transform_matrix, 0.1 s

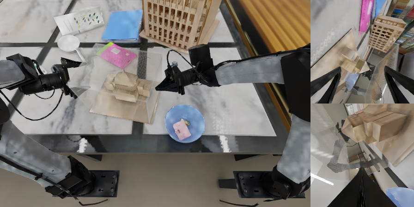R 319 64 123, -28 94 -18, -26 -25 -93, 0. L 376 365 120, 57 -72 -40, 47 -10 87, 98. Camera 2 77 556, 50 0 -87, 0 -100 0
right matrix: 0.925 -0.256 -0.281 0.319 0.217 -0.253 0.943 0.064 -0.312 -0.933 -0.179 0.123; gripper: 0.000
left matrix: 0.670 0.475 0.570 0.376 0.686 -0.105 -0.720 0.365 -0.282 0.874 -0.396 0.120; gripper: 0.098

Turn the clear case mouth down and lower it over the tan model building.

right matrix: 0.942 -0.255 -0.218 0.334 0.145 -0.277 0.950 0.067 -0.303 -0.926 -0.223 0.104
left matrix: 0.678 0.513 0.527 0.366 0.628 -0.030 -0.778 0.345 -0.383 0.858 -0.342 0.108
